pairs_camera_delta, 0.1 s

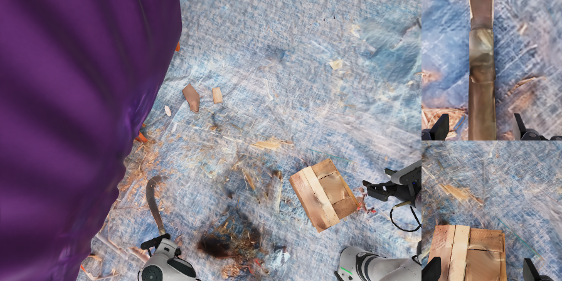R 566 125 858, -20 -21 96, 90 -42 10, 89. L -195 505 1115, -3 22 98, 94 -34 11, 73. Camera 1258, 0 -27 -96

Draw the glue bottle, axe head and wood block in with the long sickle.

L: position x=-2 y=+4 z=+22 rotation rx=+0.1 ry=+0.2 rz=+0.0
